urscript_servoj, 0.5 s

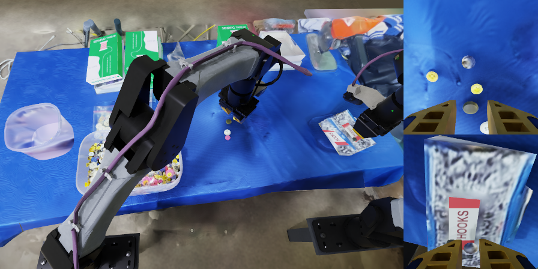R joints -18 89 57 -58 0 -45, 242 -388 67, -1 0 -100, 46 -89 0, 10. L joints -48 143 127 -69 0 0, 337 -61 29, 4 -6 -100, -74 -67 1, 23. Camera 16 84 552, 44 -7 -89, -8 -100 4
servoj([-0.3110, 1.5607, 0.9971, -1.0140, -0.0005, -0.7864]) # right
rq_move(227) # right
servoj([-0.8306, 2.5013, 2.2113, -1.2085, 0.0059, 0.0055]) # left
rq_move(193) # left

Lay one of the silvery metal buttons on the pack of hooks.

rq_move(255) # right
servoj([-0.8402, 2.5217, 2.1732, -1.1348, -0.0006, -0.0119]) # left
